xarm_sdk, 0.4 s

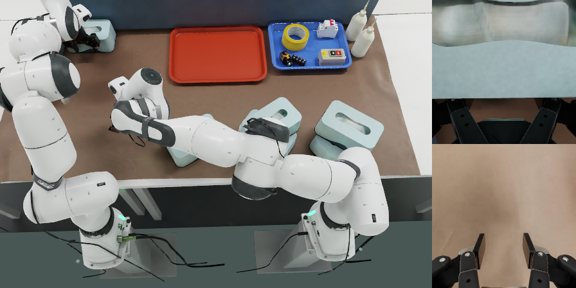R 342 387 54, -1 58 -82, 100 1 0, 50. L 719 544 26, 12 -2 -99, 0 -100 2, 79. Camera -292 11 1175, 43 -1 -90, -2 -100 0
right.set_servo_cartesian([342.5, 386.6, 54.2, 179.8, -35.2, 90.9])
right.set_gripper_position(486)
left.set_servo_cartesian([718.7, 544.3, 25.7, 178.6, -7.0, -0.1])
left.set_gripper_position(761)

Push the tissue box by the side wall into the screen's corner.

right.set_servo_cartesian([342.5, 362.3, 66.4, 179.9, -34.2, 92.2])
right.set_gripper_position(488)
left.set_servo_cartesian([711.6, 535.2, 38.3, 179.9, -8.4, -1.6])
left.set_gripper_position(764)
